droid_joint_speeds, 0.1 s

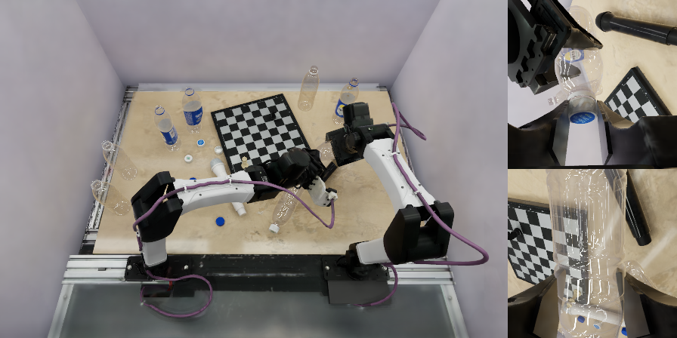R joints 9 81 69 -50 8 80, 336 -242 171, 47 -8 -88, -85 -31 -42, 54. L joints -65 106 79 1 -8 81, 284 -172 211, 48 -75 -45, -33 32 -89, 29. Camera -161 1 968, 47 1 -88, 0 -100 -1

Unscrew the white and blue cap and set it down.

[0.00, 0.00, 0.00, 0.00, -0.01, 0.01, 0.84, 0.12, 0.03, 0.25, -0.19, 0.14, -1.81, 1.00]
